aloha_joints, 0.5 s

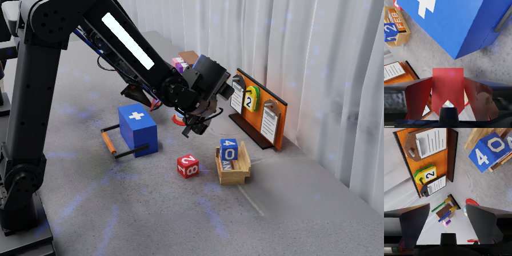R joints 3 107 56 16 -28 -86, 473 -148 161, 67 51 -54, -64 4 -77, 56. L joints -8 115 56 5 33 -43, 411 100 83, 38 -60 -70, -26 65 -71, 43. Camera 23 -833 611, 41 74 -53, 87 -49 0
[-0.138, 2.010, 0.971, 0.085, 0.575, -0.750, 0.52, 0.050, 1.873, 0.978, 0.276, -0.497, -1.493, 0.68]

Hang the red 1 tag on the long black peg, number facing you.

[-0.165, 2.031, 0.972, 0.229, 0.632, -0.604, 0.40, 0.048, 1.873, 0.986, 0.281, -0.511, -1.492, 0.69]
